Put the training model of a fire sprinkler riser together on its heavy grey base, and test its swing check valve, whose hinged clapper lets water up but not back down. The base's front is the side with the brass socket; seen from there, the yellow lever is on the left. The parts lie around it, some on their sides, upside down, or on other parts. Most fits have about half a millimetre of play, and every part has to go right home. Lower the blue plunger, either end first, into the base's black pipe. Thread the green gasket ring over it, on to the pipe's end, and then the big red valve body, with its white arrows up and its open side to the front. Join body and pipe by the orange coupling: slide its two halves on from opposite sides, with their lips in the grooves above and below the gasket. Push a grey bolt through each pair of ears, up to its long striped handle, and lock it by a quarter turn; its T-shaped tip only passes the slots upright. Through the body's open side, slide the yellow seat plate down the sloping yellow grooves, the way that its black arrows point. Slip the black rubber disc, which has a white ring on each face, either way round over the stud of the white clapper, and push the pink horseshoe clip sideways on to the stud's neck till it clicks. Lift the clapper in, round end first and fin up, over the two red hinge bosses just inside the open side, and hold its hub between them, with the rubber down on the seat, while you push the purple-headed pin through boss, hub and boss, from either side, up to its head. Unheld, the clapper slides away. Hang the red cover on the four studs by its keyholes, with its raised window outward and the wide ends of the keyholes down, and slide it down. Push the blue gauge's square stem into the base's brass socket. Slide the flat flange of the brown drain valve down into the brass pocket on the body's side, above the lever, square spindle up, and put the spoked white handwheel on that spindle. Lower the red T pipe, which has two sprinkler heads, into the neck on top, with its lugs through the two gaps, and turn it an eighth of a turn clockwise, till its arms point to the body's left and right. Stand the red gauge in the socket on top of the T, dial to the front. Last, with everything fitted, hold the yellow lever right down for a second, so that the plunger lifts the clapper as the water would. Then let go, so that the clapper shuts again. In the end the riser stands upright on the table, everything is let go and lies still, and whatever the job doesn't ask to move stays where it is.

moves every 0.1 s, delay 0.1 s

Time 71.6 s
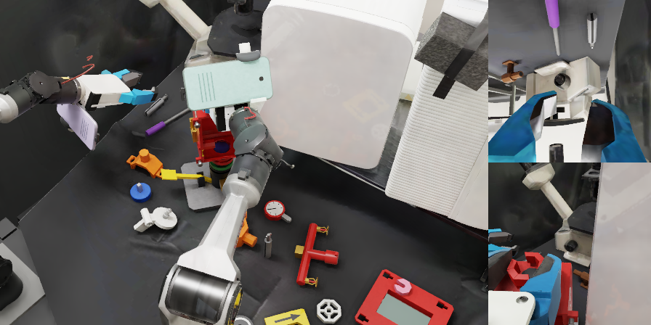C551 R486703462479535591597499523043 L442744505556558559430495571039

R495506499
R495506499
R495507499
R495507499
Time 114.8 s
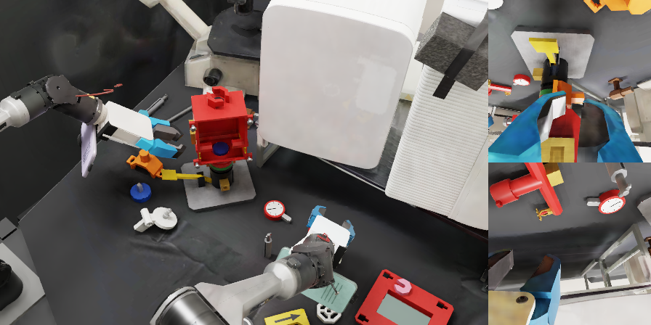C551 R546751413520569570410485540041 L464748461568572517472503596021

R522492478498505488500 L478509529497489505500
R523491477498505489500 L479514530496489505507
R525490474499505489500 L478518534495488506507
R530488470499506487500 L475519539495486506500
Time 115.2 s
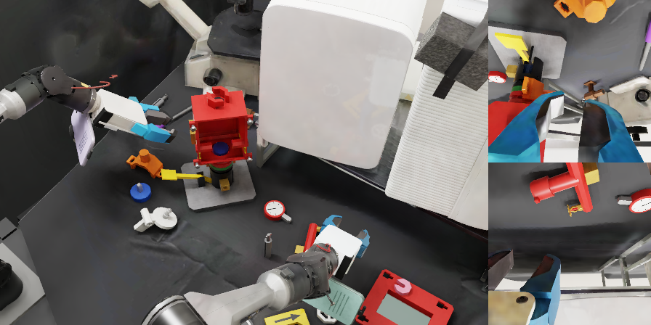C551 R555749405533567566412497547041 L458747473562575525458504591028

R523490477499505489500 L480517531496490505500
R523489477499505491500 L480518531497490505500
R525489475499504493500 L479519535497489506500
R529488471499504492500 L477520541496486506500
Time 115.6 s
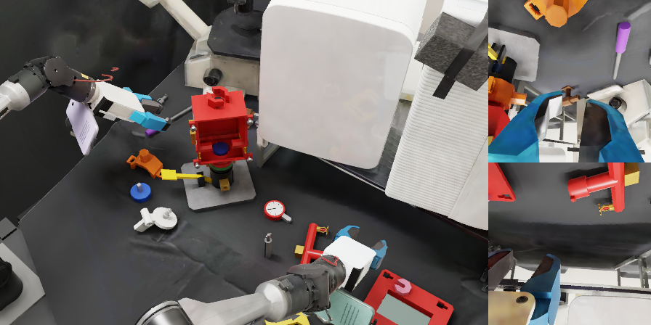C551 R562747398542565563414505552041 L454749483556577530449504586028

R520490479500502494500 L481518531496489505500
R507492490500500496500 L480519532496489505507
R498496498 L480521535496488506507
R495497501 L478522540496487506500
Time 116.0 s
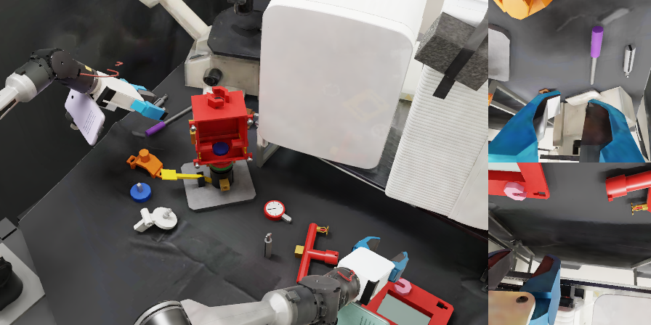C551 R570744391549562561417511555041 L449752495549580535437504578034

R495498501 L481520530497490505500
R495498501 L481522530497490505500
R495498501 L480524535497488506500
R495499500 L479524538497487506500
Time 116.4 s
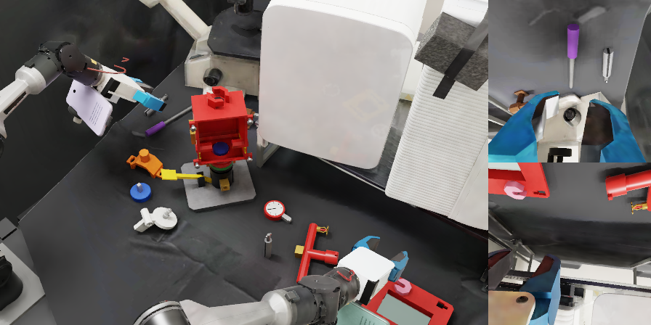C551 R570744391549562561417511555041 L446755504542582538430503571035

R496501500 L482522530497489505500
R497501500 L485523524497491505500
L487523521497492504500
L488523519498493504500
